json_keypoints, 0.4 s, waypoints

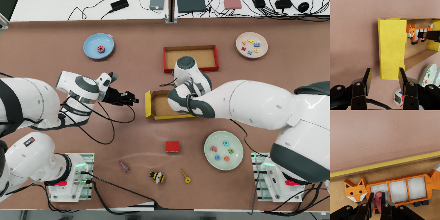R 360 -51 37, 0 -2 -100, -15 -99 2, 16. L 318 203 112, 3 -67 -74, 4 -74 67, 46. Camera -12 26 938, 33 2 -94, -1 -100 -2
{"right": {"points": [359.7, -49.2, 157.5, 362.3, -33.3, 37.2, 357.1, -69.1, 37.8]}, "left": {"points": [314.3, 283.8, 200.8, 319.1, 178.9, 133.9, 316.8, 227.9, 89.6]}}

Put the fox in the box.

{"right": {"points": [361.0, -53.0, 158.5, 361.5, -42.9, 38.5, 358.7, -62.7, 38.5]}, "left": {"points": [315.1, 283.7, 201.3, 319.8, 178.7, 134.6, 317.7, 227.8, 90.1]}}
